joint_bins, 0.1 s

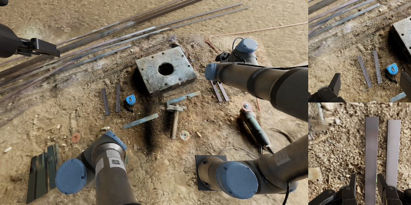R joints -87 -111 -116 -42 90 -11, 524 -405 77, 0 0 -100, 23 -97 1, 33. L joints -46 -53 -110 -86 70 40, 371 349 497, 49 0 -87, -1 -100 -1, 87. Camera 77 -7 820, 37 1 -93, 2 -100 -1

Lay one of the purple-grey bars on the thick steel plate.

128 127 129 128 128 128 97 128 128 128 128 128 128 254
